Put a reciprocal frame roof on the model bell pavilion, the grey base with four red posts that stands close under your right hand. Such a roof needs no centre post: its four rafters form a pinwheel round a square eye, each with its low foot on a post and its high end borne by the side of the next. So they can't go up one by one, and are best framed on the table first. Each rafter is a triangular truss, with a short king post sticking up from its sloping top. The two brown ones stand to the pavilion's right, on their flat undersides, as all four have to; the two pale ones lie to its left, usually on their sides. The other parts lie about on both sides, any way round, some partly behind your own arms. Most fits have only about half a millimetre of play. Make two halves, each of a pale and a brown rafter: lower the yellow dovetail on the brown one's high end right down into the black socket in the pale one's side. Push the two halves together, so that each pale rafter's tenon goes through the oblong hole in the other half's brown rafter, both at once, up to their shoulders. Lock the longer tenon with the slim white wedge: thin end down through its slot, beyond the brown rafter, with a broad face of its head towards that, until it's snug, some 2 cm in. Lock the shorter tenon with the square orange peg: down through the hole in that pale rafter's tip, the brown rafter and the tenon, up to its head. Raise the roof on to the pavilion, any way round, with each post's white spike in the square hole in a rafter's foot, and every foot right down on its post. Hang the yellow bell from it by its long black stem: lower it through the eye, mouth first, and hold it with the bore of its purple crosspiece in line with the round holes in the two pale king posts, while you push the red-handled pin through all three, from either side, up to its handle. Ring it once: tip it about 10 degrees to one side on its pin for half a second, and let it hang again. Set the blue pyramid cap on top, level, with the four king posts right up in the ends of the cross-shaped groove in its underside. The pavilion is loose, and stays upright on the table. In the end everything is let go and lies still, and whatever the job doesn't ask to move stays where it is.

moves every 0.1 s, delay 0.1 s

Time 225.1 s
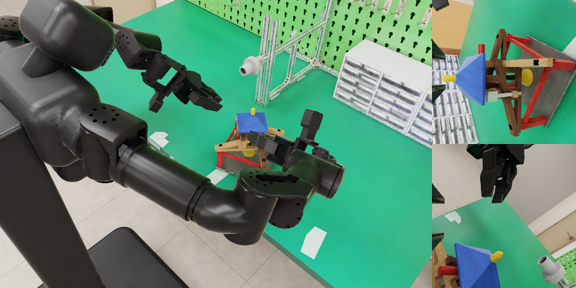C546 R531699449442527576573559535033e517644345 L506696480578562504494500600028e394658526

hold
hold
hold
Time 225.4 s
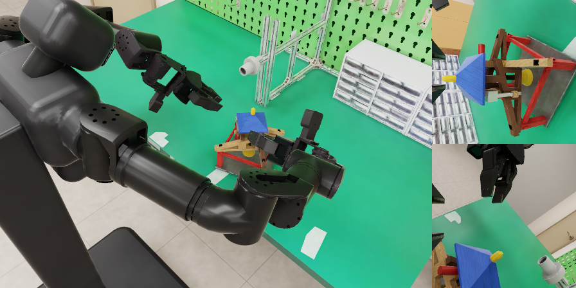C546 R531699449442527576573559535033e517644345 L506696480578562504494500600028e394658526

done
